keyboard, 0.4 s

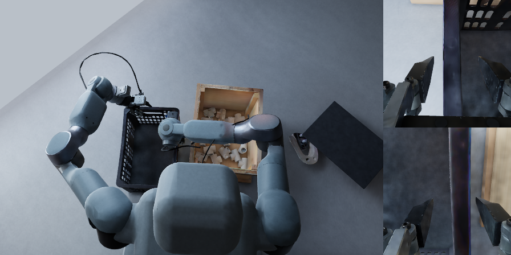R -86 1400 394, 0 99 10, 100 1 -4, 50. L -210 1394 553, 59 81 -3, -4 0 -100, 50. Camera 1585, -1 95 32, 100 1 0

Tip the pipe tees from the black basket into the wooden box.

R> a1 r2 L> r2 w1
